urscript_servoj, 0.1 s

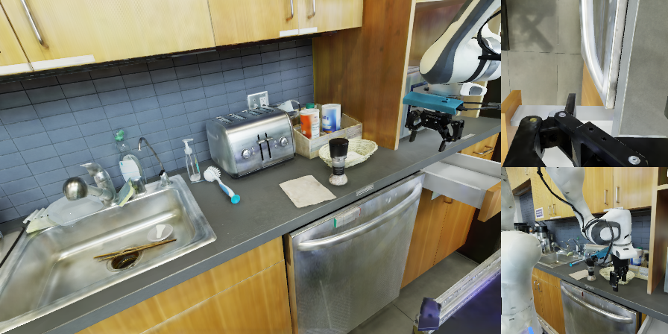R joints 7 -8 -37 -155 2 154 56, 378 -198 82, 11 5 -99, 99 2 11, 87. Camera -36 613 435, 83 -37 -42, -46 -88 -14
servoj([0.1183, -0.1321, -0.6531, -2.7045, 0.0263, 2.6883, 0.9775])
rq_move(0)

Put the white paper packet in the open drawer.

servoj([0.1099, -0.1762, -0.5669, -2.7048, -0.0631, 2.6148, 1.1277])
